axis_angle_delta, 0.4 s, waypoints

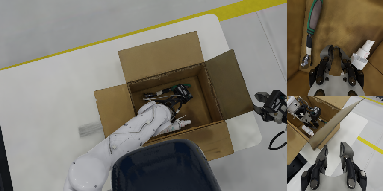R 339 -412 201, 69 55 -47, 62 -78 0, 33. L 421 -152 21, 18 -40 -90, -94 -34 -3, 16. Camera 233 21 1309, 21 -6 -98, -29 -96 0

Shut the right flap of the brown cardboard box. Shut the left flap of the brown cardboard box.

right position: 0.0 0.0 0.0; gripper: 3.4
left position: -0.1 0.4 5.0; rotation: -0.69 0.00 0.73 0.8; gripper: 3.2
